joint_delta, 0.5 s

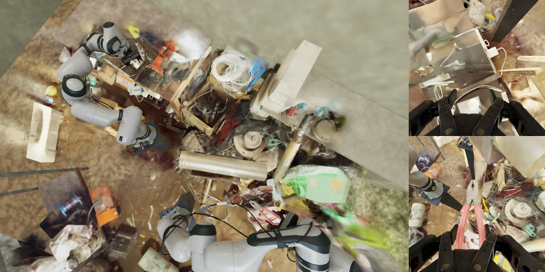R joints 13 23 -41 -62 27 59 -137, 538 -435 490, -27 32 -91, 87 49 -8, 59. L joints -40 -55 104 -110 51 106 121, 147 910 138, 1 -17 -99, -98 -19 2, 72. Camera 346 -29 1394, 6 13 -99, 91 -41 0

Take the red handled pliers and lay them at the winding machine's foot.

R543437504462481506557460 L650551357343476525434499
